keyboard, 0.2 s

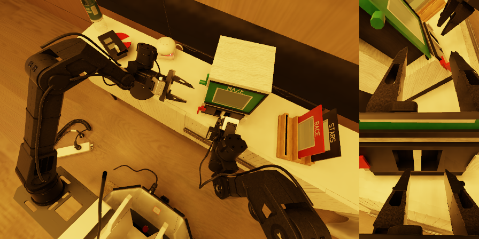R 166 570 222, 29 38 88, 95 0 -31, 36. L 26 491 297, 92 14 -36, -36 64 -68, 46. Camera 919, 0 92 38, 100 0 0

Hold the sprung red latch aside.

R> f1 s1 L> d1 f15 i7 e2 l3
